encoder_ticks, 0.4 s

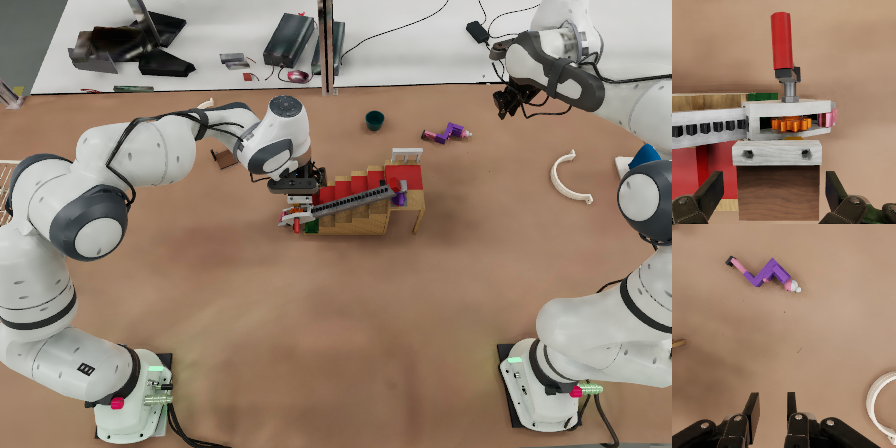R joints -24 16 30 -100 -7 113 -11, 621 -480 286, 0 1 -100, 35 -94 -1, 27. L joints -25 28 -21 -104 13 129 130, 473 85 144, -1 0 -100, 2 100 0, 85. Camera -157 -10 1206, 44 0 -90, -2 -100 -1
1780,2228,2388,907,1965,3332,1918,27,1765,2364,1806,860,2200,3518,3531,85

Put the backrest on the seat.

1780,2228,2388,907,1965,3332,1918,26,1772,2336,1797,869,2187,3480,3539,86
